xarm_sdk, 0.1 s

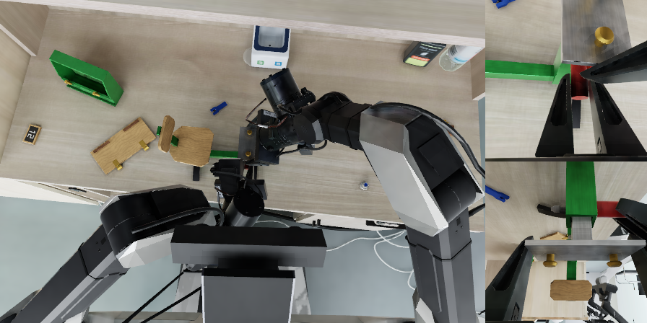R 360 -13 119, 3 50 -86, -100 5 -1, 76. L 321 -8 89, 86 -16 -48, -4 -97 25, 12. Camera 152 -2 830, 23 0 -97, 2 -100 0
right.set_servo_cartesian([359.5, -13.5, 119.4, -179.4, 30.1, -92.6])
right.set_gripper_position(607)
left.set_servo_cartesian([320.7, -8.1, 88.7, 152.5, -56.9, 21.0])
left.set_gripper_position(99)

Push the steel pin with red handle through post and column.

right.set_servo_cartesian([357.3, -12.8, 120.0, -179.9, 30.2, -92.6])
right.set_gripper_position(323)
left.set_servo_cartesian([322.0, -6.8, 88.7, 152.7, -57.0, 21.2])
left.set_gripper_position(0)
